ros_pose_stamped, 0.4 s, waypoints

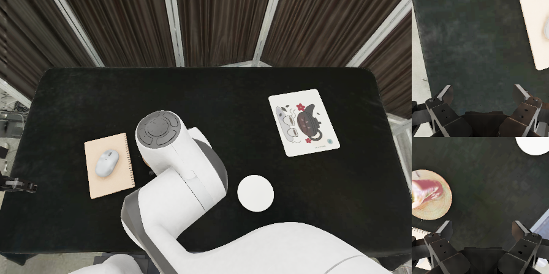R 285 71 192, -2 1 -100, -78 -62 1, 85. L 241 541 149, 0 0 -100, 1 -100 0, 84. Camera 147 -12 854, 37 2 -93, 5 -100 0
right_pose: {position: {x: 0.2846, y: 0.0707, z: 0.1916}, orientation: {x: 0.900, y: -0.435, z: -0.010, w: 0.000}}
right_gripper: {position: 0.0850}
left_pose: {position: {x: 0.2407, y: 0.5410, z: 0.1487}, orientation: {x: -1.000, y: -0.003, z: -0.001, w: 0.002}}
left_gripper: {position: 0.0845}

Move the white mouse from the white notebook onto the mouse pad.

right_pose: {position: {x: 0.2827, y: 0.1296, z: 0.1710}, orientation: {x: 0.924, y: -0.382, z: -0.007, w: 0.001}}
left_pose: {position: {x: 0.2377, y: 0.5432, z: 0.1496}, orientation: {x: -1.000, y: -0.003, z: 0.000, w: 0.000}}
left_gripper: {position: 0.0848}
